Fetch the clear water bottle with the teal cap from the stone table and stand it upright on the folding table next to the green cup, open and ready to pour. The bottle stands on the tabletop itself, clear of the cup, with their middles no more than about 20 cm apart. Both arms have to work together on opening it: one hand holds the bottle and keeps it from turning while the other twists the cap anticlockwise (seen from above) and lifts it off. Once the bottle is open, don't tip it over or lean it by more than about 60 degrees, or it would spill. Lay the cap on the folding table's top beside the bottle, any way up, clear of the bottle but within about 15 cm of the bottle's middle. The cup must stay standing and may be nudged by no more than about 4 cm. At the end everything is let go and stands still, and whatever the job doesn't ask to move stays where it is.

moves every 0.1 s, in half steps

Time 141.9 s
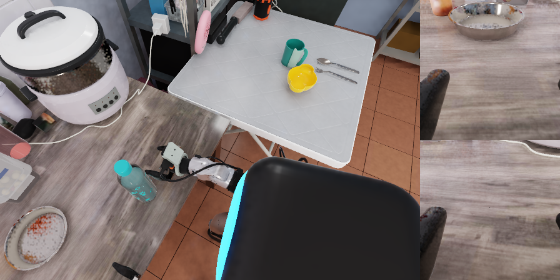C561 R455660324407522529531506595078e541651294 L440657241413517547548503588078e521645208

R517490502502498499500 L502472499474514511500
R534480506502496499500 L504446499446528522500
R551464507504492501500 L506416500420542535500
R557454506503490503500 L509406504411548540500
R552446495503480505500 L508402500405550541500
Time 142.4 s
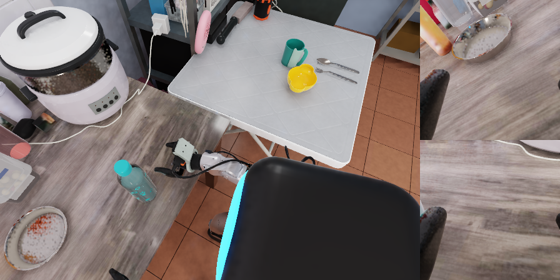C561 R464655325406522525526503597078e549650296 L441643241424526559562553557078e513637195

R546440486503472505500 L510402497403550542500
R540436477503464503500 L513408495410554544500
R538436470503460503500 L517412495415558547500
R528442464501458504500 L524416498426570548500
R522446459501460502500 L527418501432578549500
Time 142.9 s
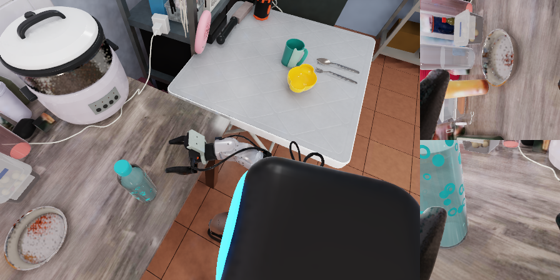C561 R471642318402519497497500600078e556646304 L445625240444547568544587476078e501616182

R509452454500460500500 L531422500436582548500
R501454448500460500500 L535420501438584547500
R497464455498466501500 L537424499437584545500
R497474464498472499500 L536432497434584542500
R500486484498486499500 L537450499437582545500
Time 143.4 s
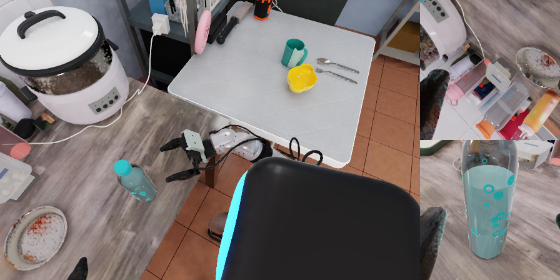C561 R471633308406518471471500596078e554643311 L452606243470567568475563426078e491598185

R501496496498494499500 L538466503442580548500
R503500503 L541488514454582555487
R502500506 L542494526465584563487
R502500506 L544498534470580568484
R502500508 L522492521482548550490e495476512
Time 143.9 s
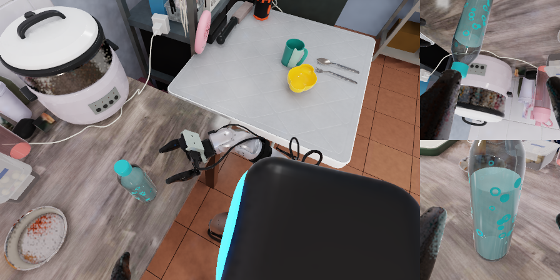C561 R471633307407518469469500595078e553643312 L462603249478577560414514450059e482592195

R502500508e508492508 L503492505493522522495e516464490
R502500506e509490510 L502492508490534532500
R500500506 L512492522485550545494
R500500506 L512492524482556556494
R500500508 L502484516491532537500
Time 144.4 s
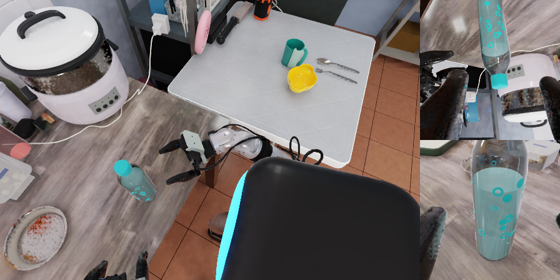C561 R471633306407518468468501595078e554642313 L467604253478579557402485484051e484586194

R500500508 L494480508501512520500
R500500508 L493480504507500504500
R500500508 L493482504507498502500
R502500508 L493482504507496502500
R502498508 L493482504507496502500
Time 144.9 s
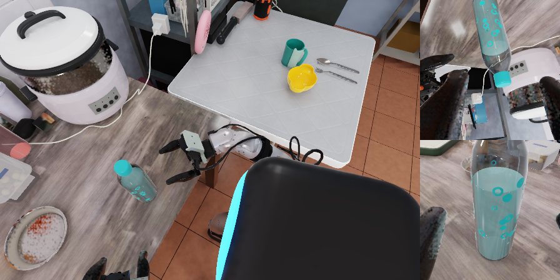C561 R471633306407518468468501595078e554642313 L466603253476579557403479487051e483586195

R502498508 L495486503508498500500
R500498508 L495484503508498500500
R500500508 L495482503508498500500
R500500508 L493480504509496502500
R502500506 L493480504509496502500
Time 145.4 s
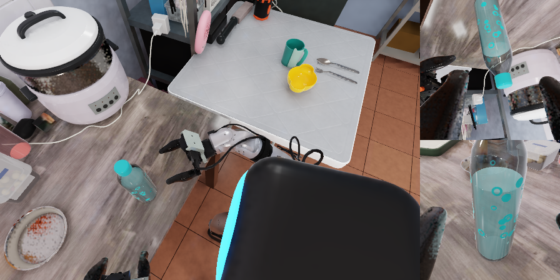C561 R471633307407518468468501595078e554642313 L467604253476579557403480487051e483586195

R502498506 L493482506509498502500
R502498506 L495482505508498500500
R502498506 L495482505508498500500
R502498506 L493482504508498500500
R502498506 L493482504508498500500
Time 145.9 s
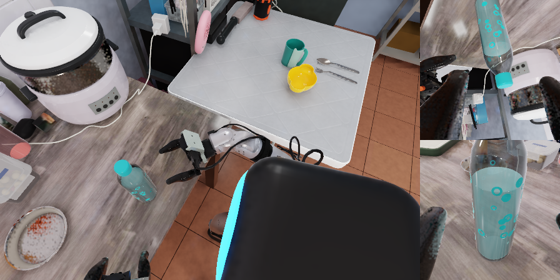C561 R471633307407518468468501595078e554642313 L467604253477579557403480488051e484586195

R502498506 L491480504507496502500
R502498506 L493482504507496502500
R501500504 L495484503506498500500
L497486503508498498500
L495484503508498500500
